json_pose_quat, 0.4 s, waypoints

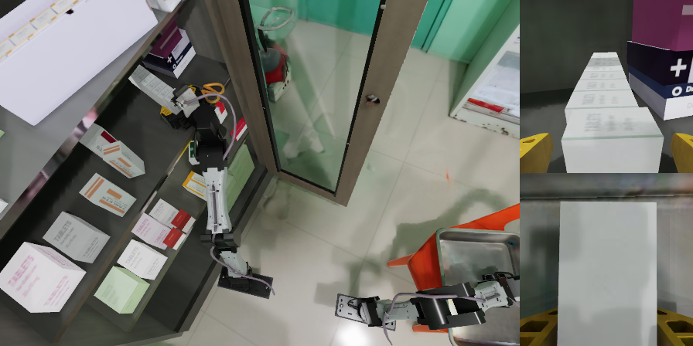R 165 -637 33, 9 -43 -90, -99 -17 -2, 45. L 450 469 528, 48 87 5, 88 -48 -1, 77. Camera -14 -2 1273, 34 20 -92, 23 -97 -13
{"right": {"position": [0.165, -0.637, 0.033], "rotation": [0.139, 0.743, -0.630, 0.180], "gripper": 0.045}, "left": {"position": [0.450, 0.469, 0.528], "rotation": [0.371, -0.596, -0.347, -0.621], "gripper": 0.077}}

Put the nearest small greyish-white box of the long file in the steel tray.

{"right": {"position": [0.165, -0.636, 0.031], "rotation": [0.135, 0.745, -0.627, 0.182], "gripper": 0.061}, "left": {"position": [0.456, 0.467, 0.528], "rotation": [0.360, -0.601, -0.338, -0.628], "gripper": 0.012}}
